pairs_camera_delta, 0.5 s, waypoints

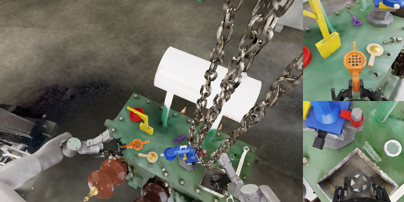R 305 360 1005, -20 6 98, 92 -35 21, 45. L -141 231 1093, 83 10 55, 23 83 -50, 14. Camera 1107, 0 -52 -86

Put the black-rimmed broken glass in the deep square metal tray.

R: position x=-1 y=-1 z=+0 rotation rx=+0.1 ry=-0.2 rz=+0.2 grip=-45 | L: position x=-26 y=-11 z=+26 rotation rx=+0.2 ry=-0.8 rz=-3.2 grip=-14
